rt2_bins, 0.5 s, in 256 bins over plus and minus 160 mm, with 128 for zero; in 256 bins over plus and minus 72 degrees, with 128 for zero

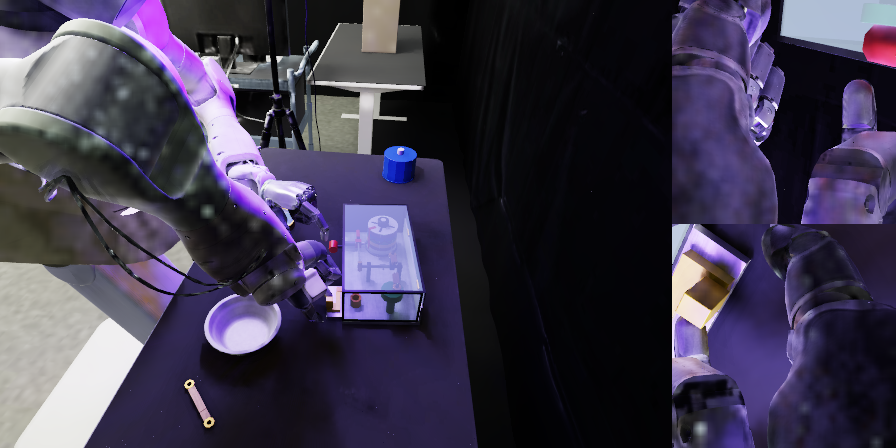R 427 -63 42, 53 -8 -85, -15 -99 0, 46, tips -52 -65 196, -51 -125 202, -27 -77 97, -7 -80 92, 12 -87 82. L 379 61 87, 52 -60 -61, 84 22 49, 52, tips -51 63 191, -51 129 198, -27 81 97, -7 82 90, 12 88 79. Camera 516 -567 653, -10 77 -63, 99 13 0

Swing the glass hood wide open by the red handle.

0 126 130 146 127 128 128 184 131 121 126 132 138 126 128 128 128 128 128 128 128 128 128 151 130 126 134 117 120 115 128 128 128 128 128 128 128 128 128 128 128 128 128 128 128
